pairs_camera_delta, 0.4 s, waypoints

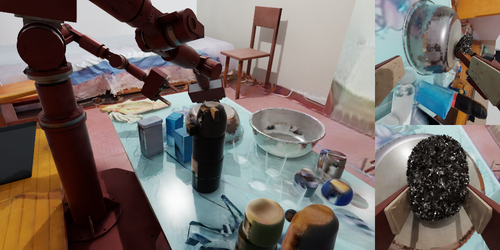R 107 -90 1092, 27 45 85, 96 -14 -23, 51. L -74 -134 1168, 82 57 0, 47 -68 -56, 74. Camera 590, 0 -87 -49

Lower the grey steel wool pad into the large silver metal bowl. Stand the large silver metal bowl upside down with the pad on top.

R: position x=+0 y=+2 z=+2 rotation rx=+0.1 ry=+0.1 rz=+0.2 grip=-37 | L: position x=+0 y=+0 z=+0
